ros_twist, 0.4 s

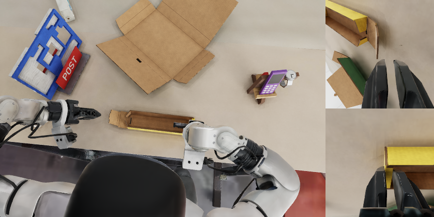R 235 -79 29, 34 3 -94, -8 100 0, 9. L 215 197 55, 25 -63 -73, -9 74 -67, 10. Camera 83 -21 684, 29 6 -96, 19 -98 0

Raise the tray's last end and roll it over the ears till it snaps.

right_twist: {linear: {x: 0.000, y: 0.000, z: 0.000}, angular: {x: 0.00, y: 0.00, z: 0.00}}
right_gripper: {position: 0.000}
left_twist: {linear: {x: -0.003, y: -0.022, z: -0.074}, angular: {x: -0.02, y: 0.01, z: 0.00}}
left_gripper: {position: 0.022}
